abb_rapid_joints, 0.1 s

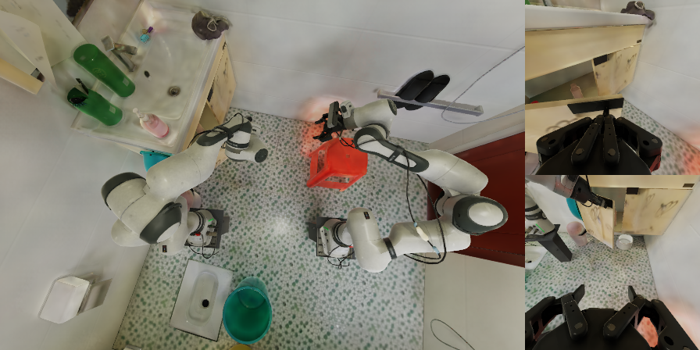R joints 101 -63 -85 -130 -36 135 -50, 533 -228 705, 9 65 -76, 99 -13 0, 89. L joints -84 5 47 -131 71 128 -124, 548 203 691, 69 47 -55, 56 -83 0, 0. Camera 72 -1 1550, 23 5 -97, 7 -100 -3
T_ROB_R: MoveAbsJ [100.6,-63.0,-85.1,-130.4,-35.7,135.0,-49.8], vmax, fine, tool0;
T_ROB_R: g_MoveTo 89.2;
T_ROB_L: MoveAbsJ [-83.8,5.4,46.6,-131.0,71.4,127.9,-123.7], vmax, fine, tool0;
T_ROB_L: g_MoveTo 0.0;

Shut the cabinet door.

T_ROB_L: MoveAbsJ [-81.5,10.3,47.7,-127.9,69.8,129.2,-123.9], vmax, fine, tool0;
T_ROB_L: g_MoveTo 0.4;
